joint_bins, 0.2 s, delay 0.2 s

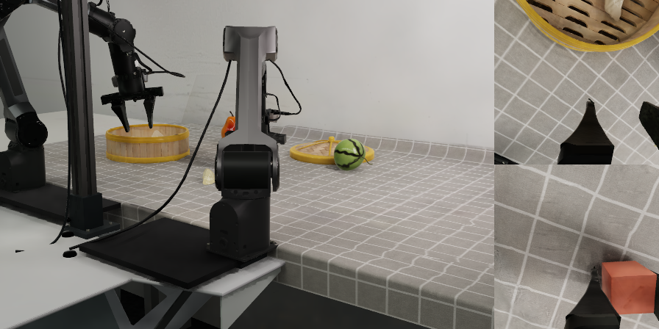R joints 37 131 -106 -3 60 19, 402 -11 17, 14 5 -99, 33 -94 0, 42. L joints -15 77 -51 2 55 -55, 259 233 109, 19 -3 -98, 61 -78 14, 49. Camera -721 -872 336, 76 61 -22, 62 -78 0

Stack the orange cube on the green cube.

129 127 130 126 126 130 65 128 128 128 128 128 128 126
